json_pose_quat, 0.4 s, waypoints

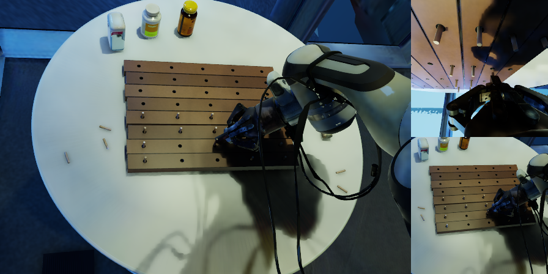R 548 -50 56, -13 71 -69, -98 -18 0, 4. Camera 105 192 850, 48 -22 -85, -6 -98 21
{"arm": {"position": [0.548, -0.050, 0.056], "rotation": [0.250, -0.707, 0.589, 0.302], "gripper": 0.004}}

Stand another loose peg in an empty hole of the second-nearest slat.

{"arm": {"position": [0.549, -0.051, 0.051], "rotation": [0.248, -0.709, 0.590, 0.296], "gripper": 0.000}}
